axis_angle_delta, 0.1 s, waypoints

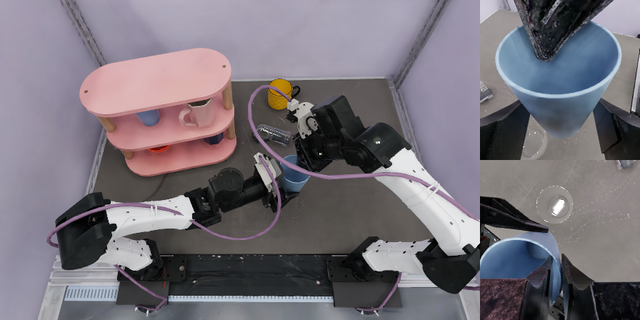R 214 -116 275, 42 46 -78, 64 -76 -11, 8. L 182 -88 227, 40 -91 -10, -92 -40 -2, 68. Camera -165 10 960, 49 4 -87, 1 -100 -4

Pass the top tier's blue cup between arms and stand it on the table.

right position: -0.3 -0.2 0.1; rotation: -0.21 -0.05 0.98 2.0; gripper: 0.0
left position: -0.2 0.0 -0.1; rotation: -0.16 0.63 -0.76 1.1; gripper: 2.7
